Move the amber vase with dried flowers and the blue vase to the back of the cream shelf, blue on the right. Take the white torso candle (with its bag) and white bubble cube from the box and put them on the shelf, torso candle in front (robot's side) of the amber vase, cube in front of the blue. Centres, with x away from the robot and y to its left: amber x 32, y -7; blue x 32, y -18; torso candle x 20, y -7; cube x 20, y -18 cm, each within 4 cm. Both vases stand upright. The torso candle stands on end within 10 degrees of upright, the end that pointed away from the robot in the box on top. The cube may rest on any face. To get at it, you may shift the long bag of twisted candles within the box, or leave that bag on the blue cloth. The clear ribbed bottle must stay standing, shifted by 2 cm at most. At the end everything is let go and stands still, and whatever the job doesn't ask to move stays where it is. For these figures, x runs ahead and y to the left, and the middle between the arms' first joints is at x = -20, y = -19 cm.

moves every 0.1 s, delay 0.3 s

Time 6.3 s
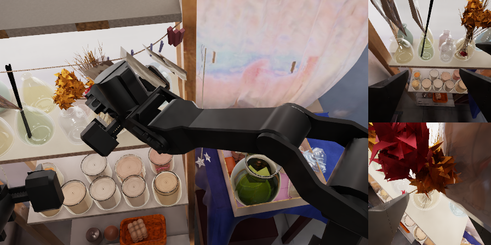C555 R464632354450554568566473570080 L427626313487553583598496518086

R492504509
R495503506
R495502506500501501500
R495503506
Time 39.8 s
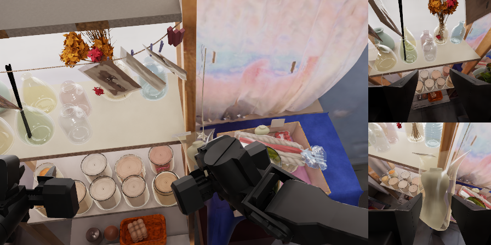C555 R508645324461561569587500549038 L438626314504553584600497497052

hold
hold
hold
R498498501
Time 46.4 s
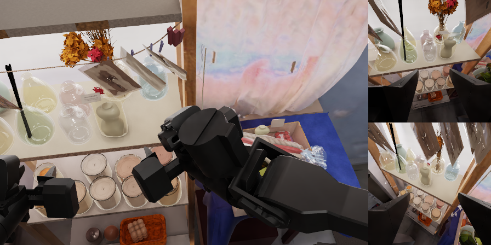C555 R493619325445548569578500563080 L438626314504553584600497497052

hold
hold
hold
R501503503499501500500
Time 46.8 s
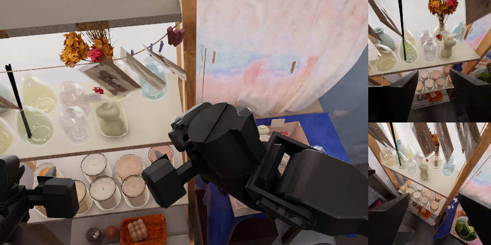C555 R498614320448554566578499562080 L438626314504553584600497497052

R504511510496504499500
R509519519493508498500
R515528528490513498500
R523536535488517498500
R532544539485521498500
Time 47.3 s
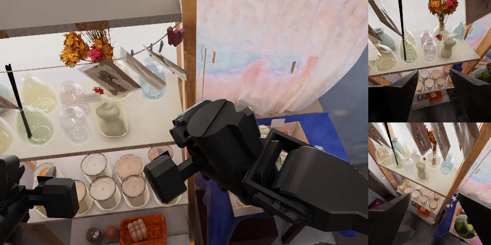C555 R499617323451557567581500559080 L438626314504553584600497497052

R541551539483524499500
R549554537481527500500
R557558530480528502500
R562557523480530504500
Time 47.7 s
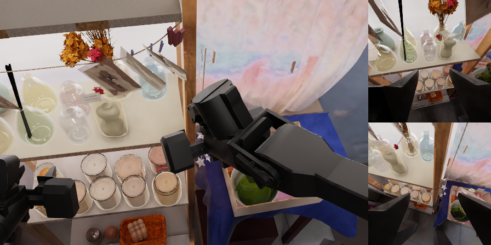C555 R510632336470570565593507536080 L438626314504553584600497497052

R564557513480530505500
R563554504481530506500
R559550496483529508500
R553545489485528508500
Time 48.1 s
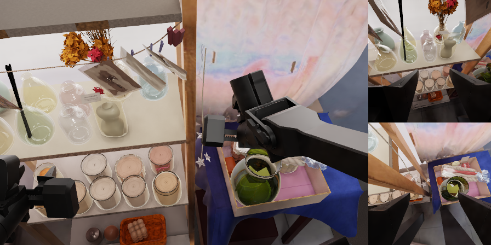C555 R533654346492586551599514492080 L438626314504553584600497497052

R544538485487524508500
R533530485489520507500
R524522488492515506500
R513513493496509503500
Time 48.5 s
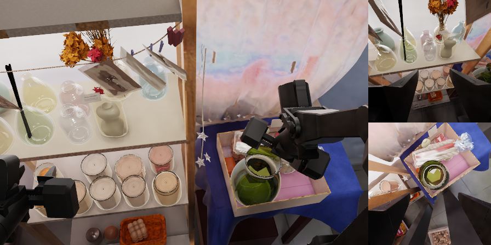C555 R554673343499595531585517450080 L438626314504553584600497497052

R505505497499503501500
hold
hold
hold
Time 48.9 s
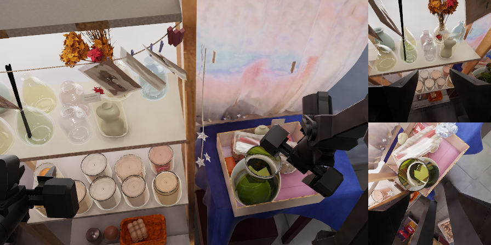C555 R562680339498597523574517434080 L438626314504553584600497497052

hold
R502501504501502501500
R504506511502506501500
R509512522504511502500
R514518533506516504500
R519524539508521505500
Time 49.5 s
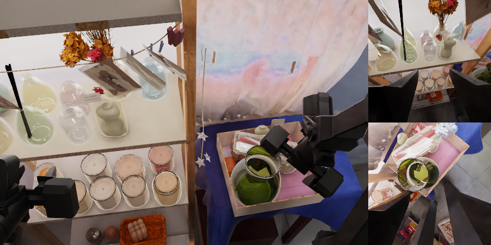C555 R563681339498597523572518433080 L438626314504553584600497497052

R523529542510524506500
R526535542511526507500
R529539540511527508500
R530542535511526508500
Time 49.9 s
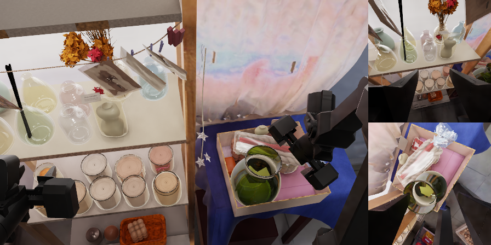C555 R568689352500595532553527420080 L438626314504553584600497497052

R529543528511525508500
R528541521511524508500
R523538514511521508500
R520532509509517507500
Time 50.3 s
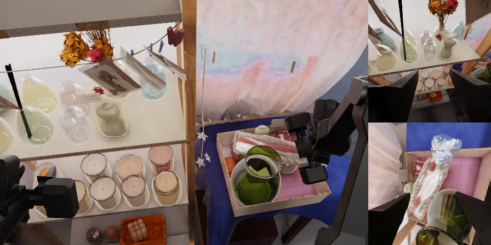C555 R579706367506589545517543412080 L438626314504553584600497497052

R515523506507512505500
R509514503504507503500
R503506500502503501500
hold
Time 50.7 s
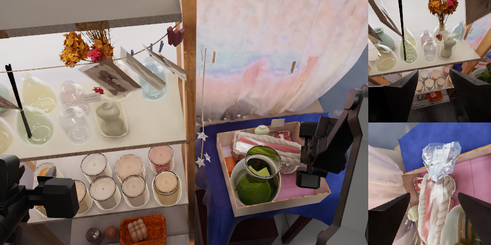C555 R588720372512583554489555417080 L438626314504553584600497497052

hold
hold
hold
R500505503500500500506
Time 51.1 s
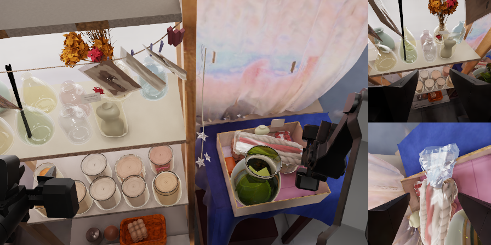C555 R589723372513582556484557420080 L438626314504553584600497497052

R501510507500500500506
R502512510
R502512509
R501507505
R501507505
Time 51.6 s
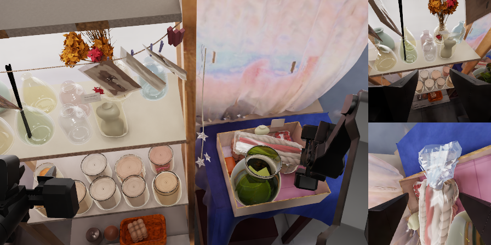C555 R589725374513582556485557420085 L438626314504553584600497497052

R502509508
R502512510
R502512510
R501511508
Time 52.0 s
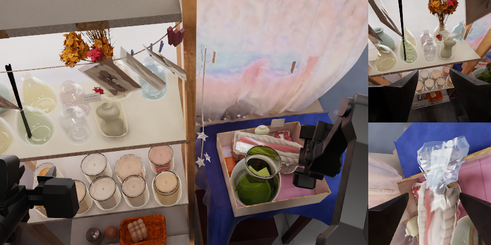C555 R590729376512582556485557419085 L438626314504553584600497497052

R501509508
R501506505
R500504502
R501494501
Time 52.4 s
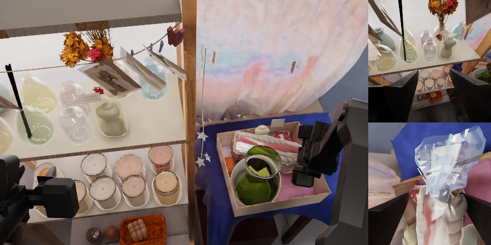C555 R590734380512582556485557419085 L438626314504553584600497497052

R499486500
R500482499500500500460
R500483498500500500460
R501482500500500500460
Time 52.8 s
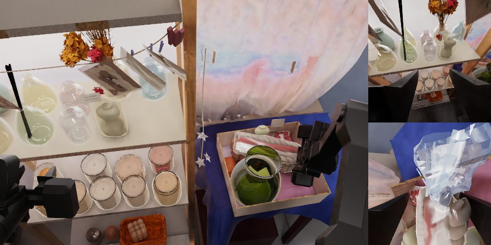C555 R590734380512582556485557419085 L438626314504553584600497497052

R500481500500500500460
R500482499500500500477
R500483498501500500484
R500481498501500500487
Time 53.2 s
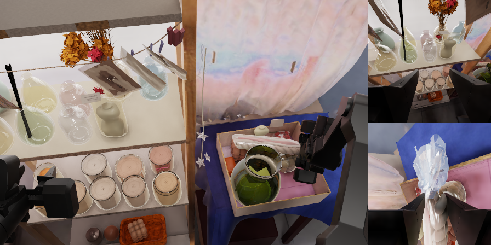C555 R591727380512582555484557419026 L438626314504553584600497497052

R500479498500500500488
R500468497500501500488
R500460493
R507453490499507500490
